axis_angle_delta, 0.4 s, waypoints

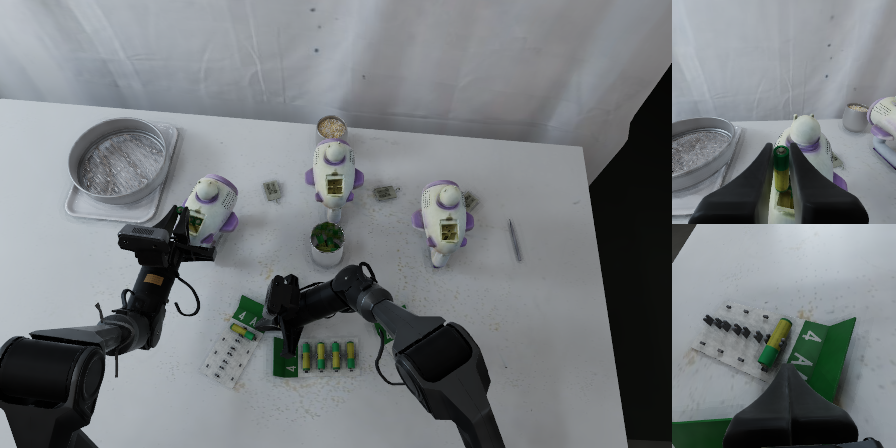R 292 124 13, -20 75 -64, 98 10 -19, 0. L 434 281 173, 99 -5 -11, -5 -100 0, 13. Camera 14 -20 1003, 46 2 -89, 9 -100 2

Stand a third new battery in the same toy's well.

right position: -0.1 0.0 -0.5; rotation: -0.86 0.37 -0.36 1.0
left position: -0.7 -0.2 1.2; rotation: 0.14 0.99 0.02 3.3; gripper: 0.0
